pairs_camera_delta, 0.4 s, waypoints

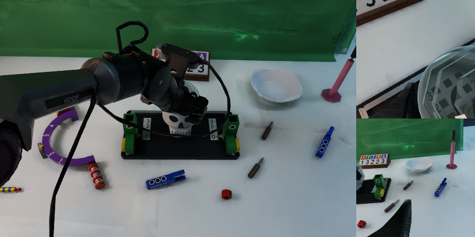R 311 126 386, -4 -60 80, 99 7 10, 100. L 6 -27 640, 26 18 95, 87 38 -31, 80. Camera 537, 3 -67 -75

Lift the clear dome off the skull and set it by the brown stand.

R: position x=+0 y=+0 z=+0 | L: position x=+1 y=-44 z=-51 rotation rx=-0.2 ry=+0.2 rz=-0.3 grip=-12
